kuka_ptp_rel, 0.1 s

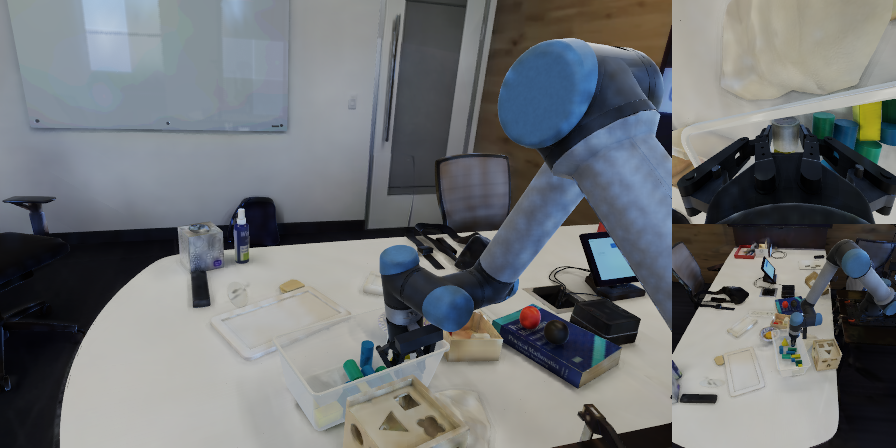R joints -166 -43 109 -156 -103 194, 534 211 39, 5 -23 -97, 1 97 -23, 41. Camera -155 625 650, 90 -29 -34, -29 -96 6

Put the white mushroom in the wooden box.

PTP_REL {A1 0.02, A2 -0.86, A3 0.23, A4 0.76, A5 -0.02, A6 0.04}
GRIP(0.8)
